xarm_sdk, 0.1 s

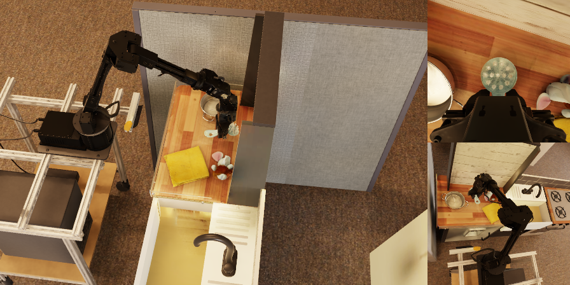R 345 53 39, -1 -1 -100, 30 -95 1, 20. Camera 449 -798 1209, -8 57 -82, 99 15 0
arm.set_servo_cartesian([345.1, 53.3, 39.1, 179.7, 0.6, 17.5])
arm.set_gripper_position(296)

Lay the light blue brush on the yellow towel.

arm.set_servo_cartesian([347.4, 54.0, 45.2, 179.6, -1.0, 17.5])
arm.set_gripper_position(0)
